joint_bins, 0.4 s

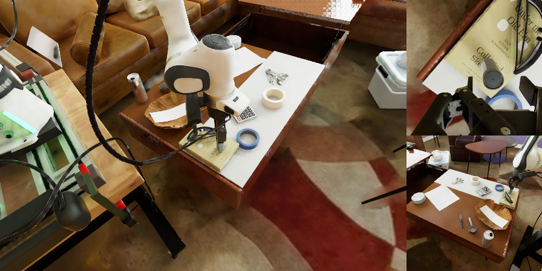R joints -26 60 -2 -115 12 174 -4, 447 -254 122, -2 2 -100, 59 81 0, 67. Camera 149 -591 699, 35 51 -79, 76 -65 -9

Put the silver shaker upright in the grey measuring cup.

128 134 128 131 128 132 128 196
